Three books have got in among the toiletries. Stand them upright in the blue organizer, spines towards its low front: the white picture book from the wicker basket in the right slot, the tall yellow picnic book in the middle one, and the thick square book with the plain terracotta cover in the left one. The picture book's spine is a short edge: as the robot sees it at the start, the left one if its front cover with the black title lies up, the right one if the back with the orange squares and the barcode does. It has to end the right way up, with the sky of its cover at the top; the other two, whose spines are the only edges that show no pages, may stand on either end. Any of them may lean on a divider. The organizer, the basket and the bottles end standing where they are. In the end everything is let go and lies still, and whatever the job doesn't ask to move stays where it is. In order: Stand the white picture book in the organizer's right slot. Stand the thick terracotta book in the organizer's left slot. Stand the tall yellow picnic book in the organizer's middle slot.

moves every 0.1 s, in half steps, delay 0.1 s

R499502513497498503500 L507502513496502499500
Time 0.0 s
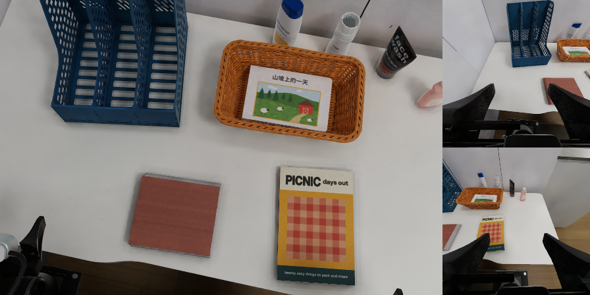C573 R577674245517556581598498481101 L420676277511555583599501487101

R495504526491498506500 L514504526491506496500
R490510559482494510500 L535510558480512492488
R486514587475492516500 L554514582473516487488
R478516609469490519500 L572518599469514488484
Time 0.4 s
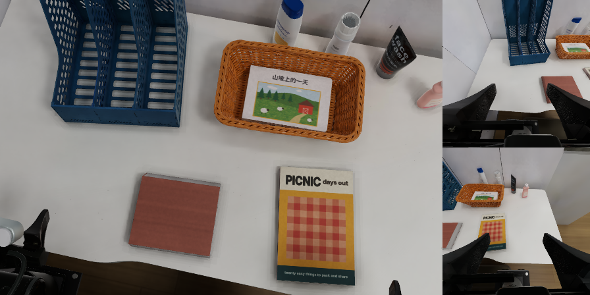C573 R576676250513563577598501482101 L422678281515562577598499482093

R474514618470490521500 L588520604466514487490
R468514628470492521500 L600518605469510490485
R465516632472494520500 L605516608472506494490
R461522641471494518500 L616522610477502497485
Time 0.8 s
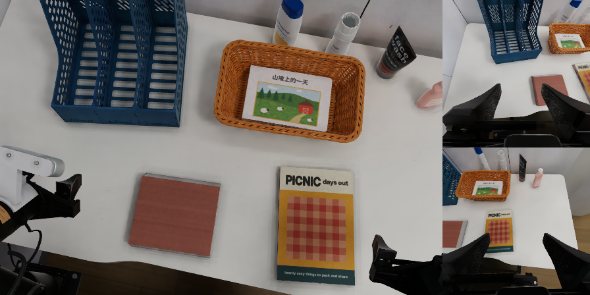C573 R571681267502578562599508487101 L436682296524576560596489475073

R458528646471496518500 L622528611479500496489
R455534651471496516500 L629534607481498498484
R451540654473498516500 L631536605484496499489
R449548652473498516500 L632540603485496499487
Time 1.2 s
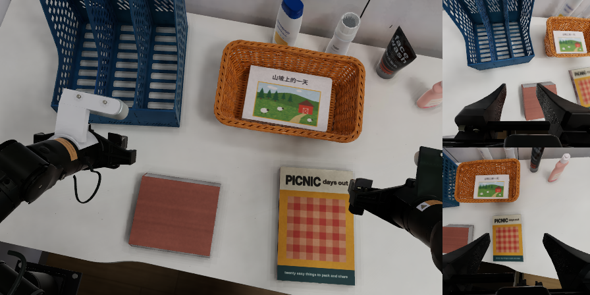C573 R565686290492589545598515488101 L455689313524585547596486476053

R448548650475498518500 L632542601489494498492
R447552644475498518500 L632546599492494500500
R446554640477498515500 L631546597494492499500
R447556634479498515500 L629548595494492499500
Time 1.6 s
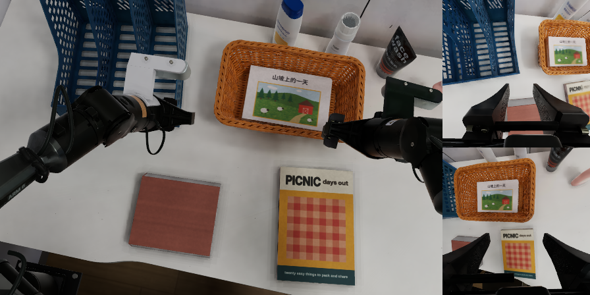C573 R557695316484593532596522485101 L477697329522589541597485480043

R450554627479498515500 L624550592494492501500
R461544594484500514500 L599542569494492501500
R469532566488500511500 L574534550496494501500
R482516532493500506500 L540518526
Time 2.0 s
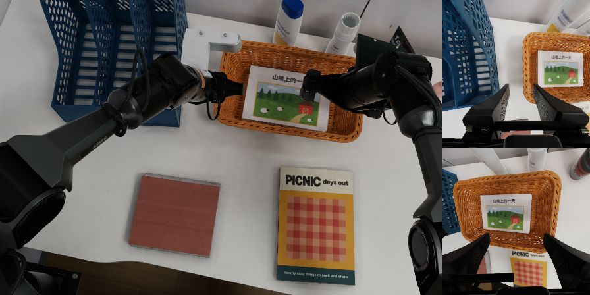C573 R550704335477595523595527484101 L496705343520590538598485484043

R491506514 L519506512
R495500503 L507500503
L504498501
hold
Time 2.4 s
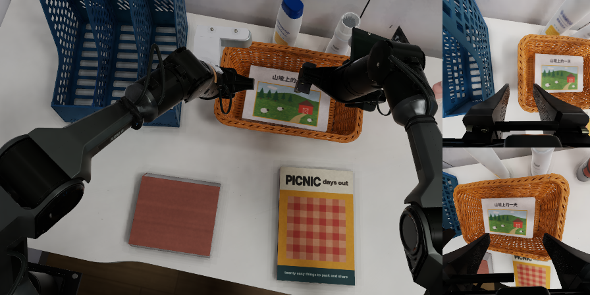C573 R548705338476595521594528483101 L499707345519591538598485485043

hold
hold
hold
hold
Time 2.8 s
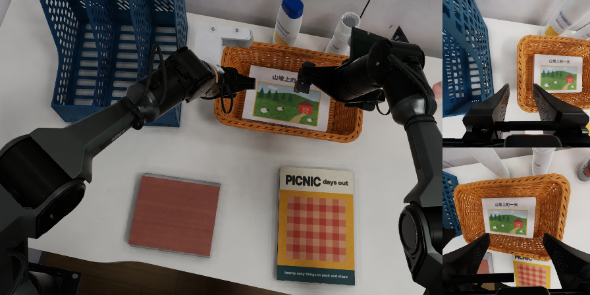C573 R548705338475595520594528483101 L500707345519590538598485486043

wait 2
R500512500 L501510504
R498522500 L504522507
R497550503499500494500 L508542517502498500500
R495574505498498492500 L511552524
R495584503498498490500 L512548526505500497486
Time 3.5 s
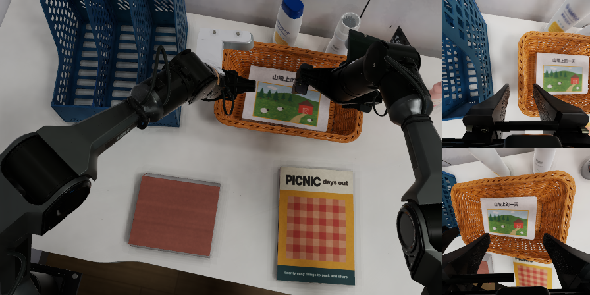C573 R547709339475595520594528482101 L500712346518591537598486486043

R499582504500498490500 L511538524503500495486
R503570503502498489500 L508518519503500495472
R505560505502500491500 L505506515503500495478
R507546503503500493500 L503496512503500495490
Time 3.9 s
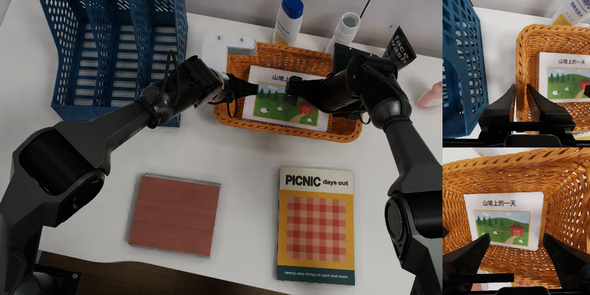C573 R545721339478596518595525483101 L502718348518591538598486486017

R509536502 L500496510503500497494
R508522500 L500498508504500499494
R506514501 L500498508502502500494
R494504501502498502500 L500498508
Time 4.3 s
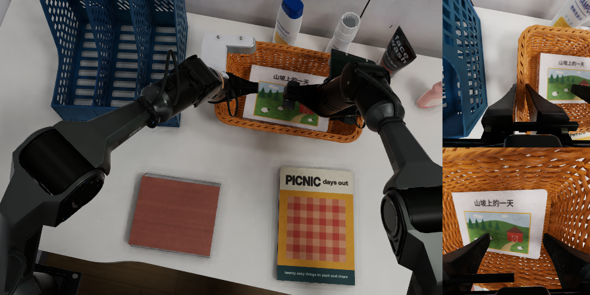C573 R545726339479596519595524482101 L502718348519590538598485487015

R482496504503498505500 L499498506
R466492505503498512500 L504498499
R453486508504498520500 L507500494
R441482511507498523500 L512500489
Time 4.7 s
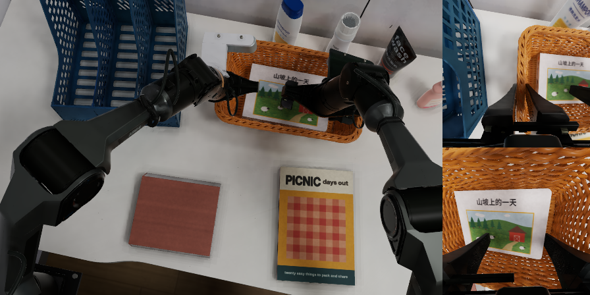C573 R543725339477595519595527482101 L502718349519590538598485486015

R431478511508496527500 L516500486
R445482510506498519500 L516500486
R457486507505496513500 L516500486
R506506501502498491500 L509500492
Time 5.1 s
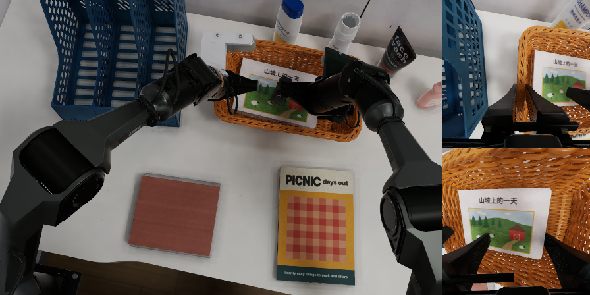C573 R538724340468592520592536482101 L502718350519590539598485488014

R546526496500496471500 L502500498
R536530498502496479500
R526530505503498493500 L503500497
R508526507503498505500 L503500495
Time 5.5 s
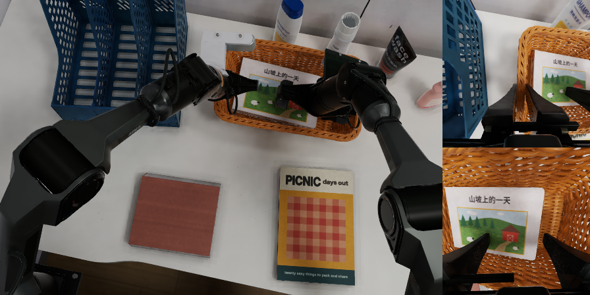C573 R541726340474595519594529484101 L502718350519590539598485487014

R499524504502500510500 L503500495
R486522503502500508500 L503500495
R474520503 L503500495
R482518500 L503500495
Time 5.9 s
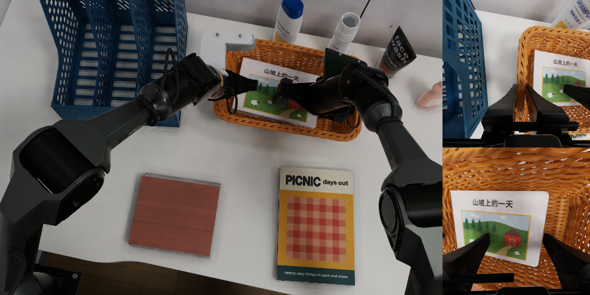C573 R539727342469593522592535484101 L502718350519590539598485487014

R487518499 L503500495
R489498494500498508500 L501500496
R485476495502498518500 L501500496
R487450495507498533495 L503500495
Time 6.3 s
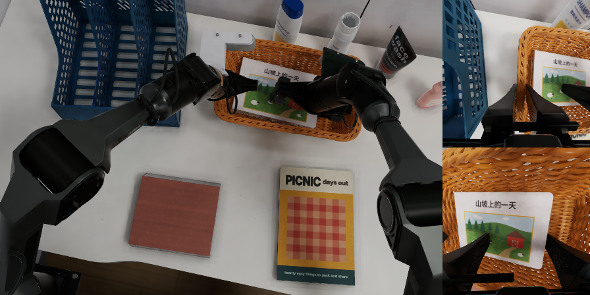C573 R538727342467592522592537483101 L502718350519590539598485487014

R490424492510498545495 L503500495
R489404494514498554486 L501500496
R483396496517498560488 L501500496
R469398500518498554478 L503500495
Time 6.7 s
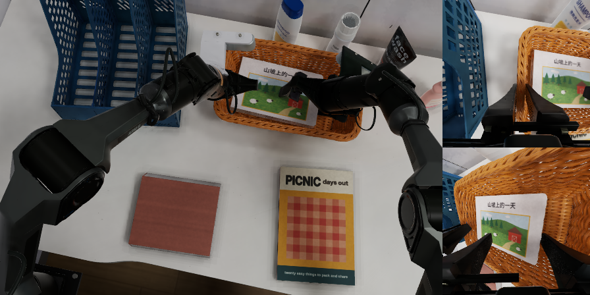C573 R540719342448582526581557483090 L502718350519590539598485487014

R456402505518498545482 L503502495
R442414506516496535472 L503502493
R435426502512494528480 L505502493
R451452498509494521467 L505502495
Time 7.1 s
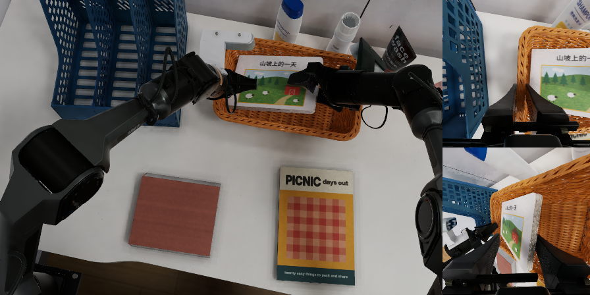C573 R536707344433566534565574486058 L501718350519590539598485487014

R469470496507496513476 L503502495
R485482497506498509460
R493490495506498507468
R495492495505498503482
